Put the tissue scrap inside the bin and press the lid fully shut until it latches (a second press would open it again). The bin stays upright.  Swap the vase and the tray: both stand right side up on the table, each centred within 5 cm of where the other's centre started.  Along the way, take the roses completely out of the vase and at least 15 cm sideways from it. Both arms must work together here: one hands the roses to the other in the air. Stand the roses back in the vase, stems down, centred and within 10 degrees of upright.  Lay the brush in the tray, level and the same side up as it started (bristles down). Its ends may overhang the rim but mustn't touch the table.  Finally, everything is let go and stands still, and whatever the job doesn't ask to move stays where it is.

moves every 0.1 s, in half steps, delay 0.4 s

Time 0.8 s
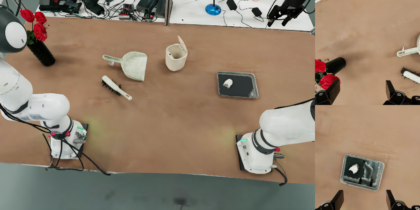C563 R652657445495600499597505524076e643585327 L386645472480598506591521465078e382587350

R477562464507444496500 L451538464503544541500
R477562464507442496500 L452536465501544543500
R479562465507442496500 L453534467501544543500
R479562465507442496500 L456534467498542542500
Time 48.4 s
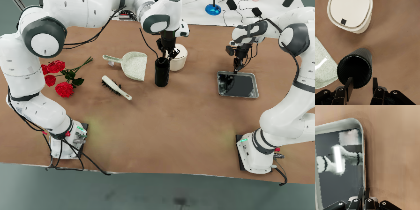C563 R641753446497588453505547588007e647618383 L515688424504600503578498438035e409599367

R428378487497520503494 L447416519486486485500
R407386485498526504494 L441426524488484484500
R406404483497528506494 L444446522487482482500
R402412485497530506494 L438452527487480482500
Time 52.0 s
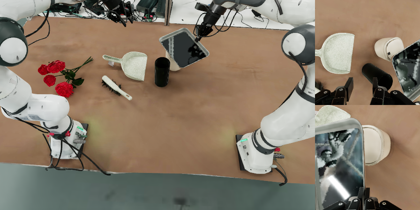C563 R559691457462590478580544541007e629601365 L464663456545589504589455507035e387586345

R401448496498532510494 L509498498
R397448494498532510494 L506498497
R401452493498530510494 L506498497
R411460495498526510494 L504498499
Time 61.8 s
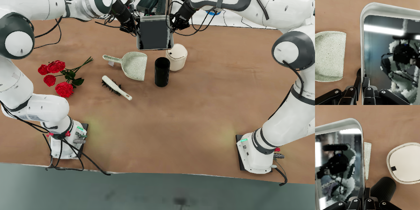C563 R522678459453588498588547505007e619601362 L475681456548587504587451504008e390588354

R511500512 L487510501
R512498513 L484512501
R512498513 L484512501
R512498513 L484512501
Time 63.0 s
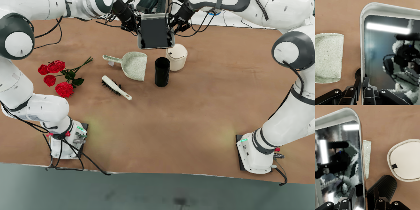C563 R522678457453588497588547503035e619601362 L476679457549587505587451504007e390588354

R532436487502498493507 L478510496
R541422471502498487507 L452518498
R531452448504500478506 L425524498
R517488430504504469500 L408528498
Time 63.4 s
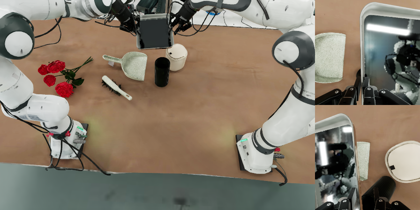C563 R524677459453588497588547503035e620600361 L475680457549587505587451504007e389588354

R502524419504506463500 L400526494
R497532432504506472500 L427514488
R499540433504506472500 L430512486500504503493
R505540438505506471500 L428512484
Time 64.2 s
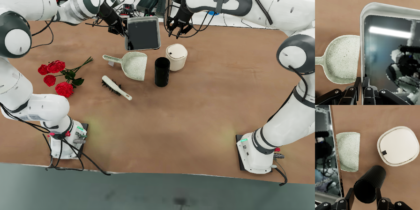C563 R524677445471596496596529502042e618598356 L456687459549587503587451506007e386587352

R510532437507508469500 L418520488
R508524449507506475500 L434514487
R507518458507506478500 L431514487501504501493
R508514468506504480500 L428516487
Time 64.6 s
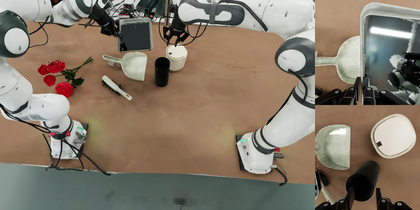C563 R522684437483598496599517500042e615598354 L444690460548588503587452506007e385587351

R510514472506504480500 L418518488500506503493
R508512479506504483500 L435514486500506503493
R506506489506504489500 L433514489500506503493
R506502497506502492500 L428518490500506503493
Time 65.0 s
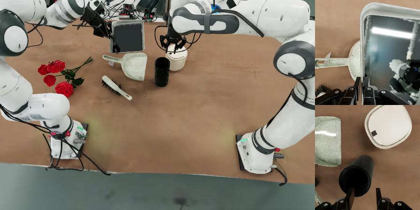C563 R522688429493600497600507498042e613598352 L433694460548588504588452506007e383587351

R508500503506502495500 L417522489500506503493
R508500506506502495500 L431518490500506503493
R507500505506502495500 L428522490500506503493
R506500503506502495500 L427524491500506506493
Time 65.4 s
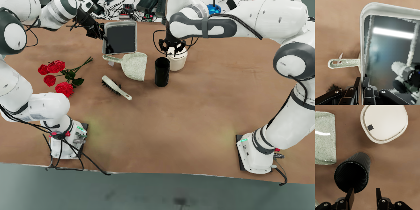C563 R522690426498600497600502498042e612598352 L422697461548588504588452506007e381587351

R504500502506502495500 L417528492500508506493
R504500502506500495500 L434526493498508504493
R504498502506500495500 L427530494497508506493
R504498502506500495500 L422534495497508506493
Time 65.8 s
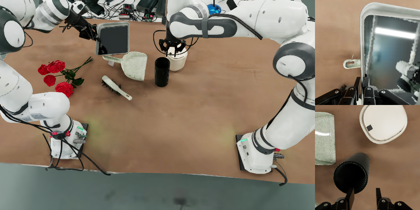C563 R522690426498600497600502497042e612598352 L411699461548588505587452506007e380587351

R504498502506500495500 L412540499495510507493
R504498502506500495500 L428538498495510507493
R504498502506500495500 L425540501495510507493
R503498500504502496500 L422538504495510507493
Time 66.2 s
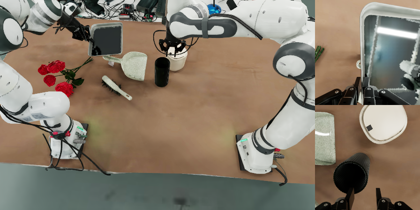C563 R522690426498600497600502497042e612598352 L400701461548588506587452506007e378587352

L413540506495510507493
L428532507494510505493
R504498502 L425534507496510504493
R504498502 L420536508496510504493
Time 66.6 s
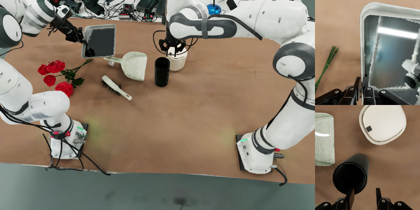C563 R522690426500600499600500498042e612598351 L387705460547588506588453506007e375588354

R504498502 L410540509494510505493
L428536507494510505493
L423536508494510505493
L420538508494510505493
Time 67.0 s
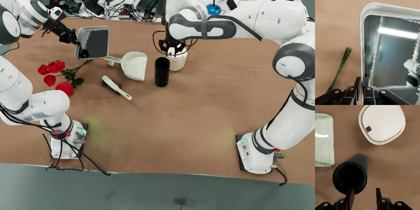C563 R522690426500600499600500497042e612598351 L378708461547588506588453506007e372589357

L411540506494512505493
L426536505494510505493
L423538505494510505493
L419538506494510505493
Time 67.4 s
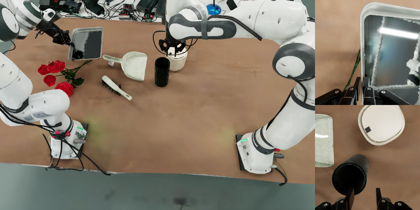C563 R523690427500600499600500497042e612598351 L366711462546589506588454506007e369590360

L411540506494512505493
L425536504493512504493
L422538504493510504493
L418540505493510504493
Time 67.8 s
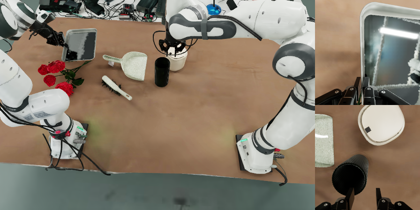C563 R523690427500600499600500497042e612598351 L355714462545589507589455506007e365592364

L409544505493510504493
L425538504493510504493
L422540504493510504493
L418542505493512504493
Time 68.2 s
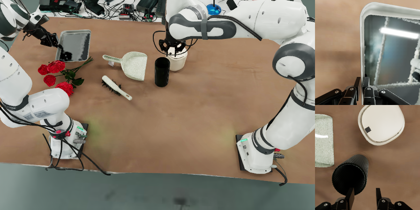C563 R523690427500600499600500497042e612598351 L344717463545589506589455506007e361595368

L409544505493512504493
L425540501493512504493
L421542502493510504493
L418544502493510504493
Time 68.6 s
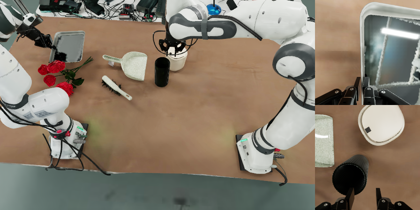C563 R523690427500600499600500497042e612598351 L333721464544589506589455506007e357598372

L408544503493510504493
L425540501491510502493
L419542501491510502493
L416544501491510502493
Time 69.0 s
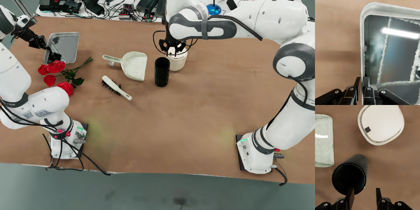C563 R523690426500600499600500497042e612598351 L320724464544590506590456505007e351603376

L407546502491510502493
L425542501493510501493
L421544499493510501493
L416548501491510502493
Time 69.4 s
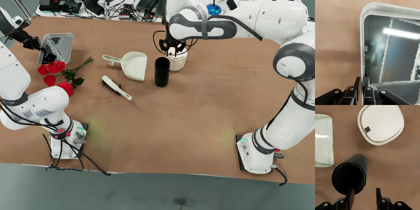C563 R523690426500600499600500497042e612598351 L310727465544590506590456505007e346607379

L408548500493510504493
L425544501493510504493
L424554500491510502493
L428560498491510502493
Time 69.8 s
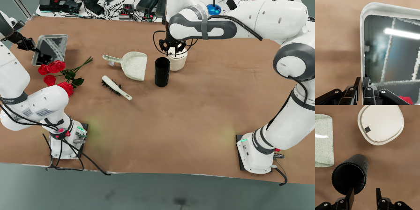C563 R523690426500600499600500497042e612598351 L298731466544590507590456505007e340614382

L438556497491510502493
L456566497491510502493
L473570495491510502493
L485570492491510502493
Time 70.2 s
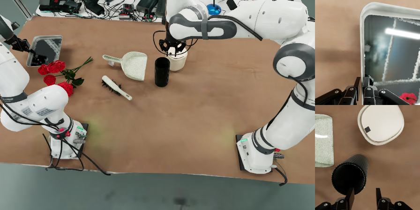C563 R523690426500600499600500497042e612598351 L288734466544590507590456505007e335621384

L490560493491510502493
L490554493493510504493
L489548494494510505493
L489544494494508505493
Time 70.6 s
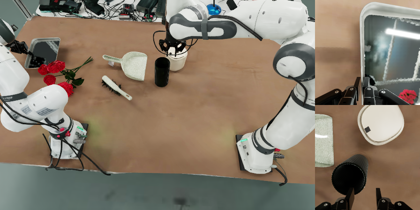C563 R523690426500600499600500497042e612598351 L284741467544589506589455505007e332627386

L489542494494508505493
L489544494494508505493
L490544495494508505493
L490548495494508505493
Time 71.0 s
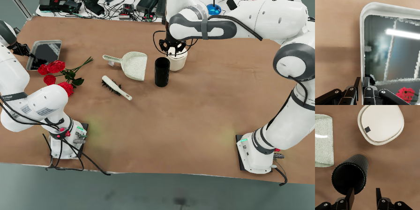C563 R523690426500600499600500497042e612598351 L284745467545589505589455505007e331630387

L490544495494508505493
L490538495495508507493
L490532495497508506493
L492528494497508506493
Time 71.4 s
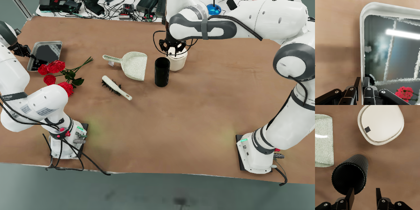C563 R523690426500600499600500497042e612598351 L284747467545589505589455505007e330631388

L493526493496508504493
L495526494496508504517
L495526494496508504517
L495526494496508504517
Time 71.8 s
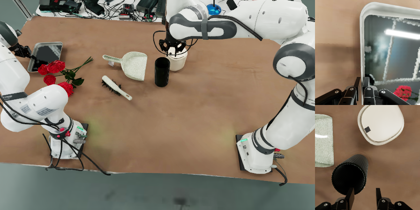C563 R523690426500600499600500497042e612598351 L283748467544589505589455505007e330632388

L495526494496508504506
L496528493496508504500
L496526493496506504500
L497522497497504503500
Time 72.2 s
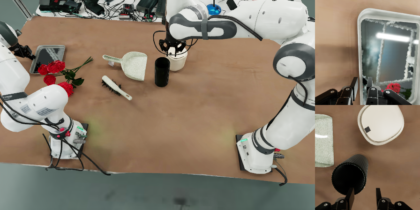C563 R523690426500600499600500497042e612598351 L283748467544590505589455505024e330633388

L494516500
L494514500
L494512500
L496512498
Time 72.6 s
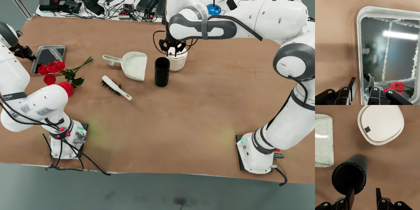C563 R523690426500600499600500497042e612598351 L283750466544590503590456503024e330633388

L496512498
L496512498
L496512498
L496512498
L497512500
L496510501
L497506500
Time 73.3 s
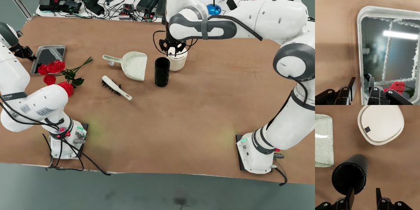C563 R523690426500600499600500497042e612598351 L283750466544590503590456503024e330634389

hold
hold
hold
hold
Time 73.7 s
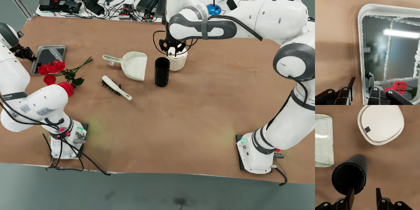C563 R523690426500600499600500497042e612598351 L283752466543590502590457502024e329634389

R499524501 L489476500
R499548501 L477452499
R497576503 L487424495499502501540
R497598503 L505404487496506504540
R494598505 L522402483494506503540
R493586507 L558414477494508505531
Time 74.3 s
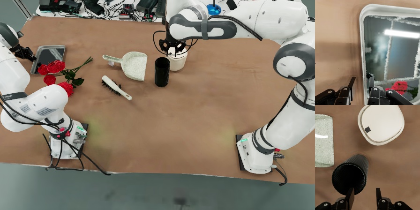C563 R523691426500600500600500497042e612598351 L281750466542591502591458502024e329634389

R491570508 L586432470491508508518
R491558508 L611448461490510509506
R491540508 L594464463491506508500
R493534507 L594466460493504510500
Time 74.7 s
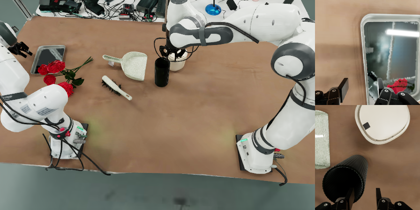C563 R523703426499600499600501497042e611599353 L279740467539592502592461498064e331629387

R493532507 L592464456492504512500
R494534508 L598462453494506514500
R494530508 L581466458494504511500
R493526507 L587462458494504511500
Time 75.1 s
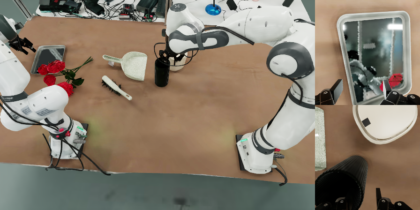C563 R523709426499600499600501497042e610600354 L291735467536593496593464493070e338620386

R491520508 L588462457495504513500
R491516508 L595462456495506515500
R491514508 L580468459497502511500
R491514508 L584464458495502513500
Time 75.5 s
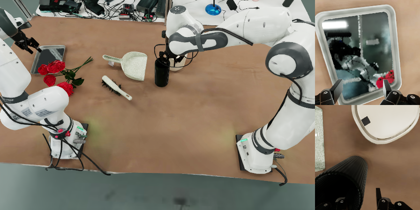C563 R523711426499600499600501497042e609601355 L302731464531595493594469489070e346612383

R491514508 L587464456495504513500
R491514508 L594462454494506514500
R493510507 L577468459497502511500
R493504507 L580466459497502511500
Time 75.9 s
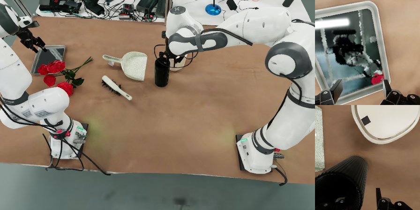C563 R523711426499600499600500497042e609601355 L313728463525596490595474485070e352605380

R495500507 L583464457498504513500
R497496506 L591462454497506514500
R497494503 L574468459497502511500
R497494503500500500460 L578466458497504511500
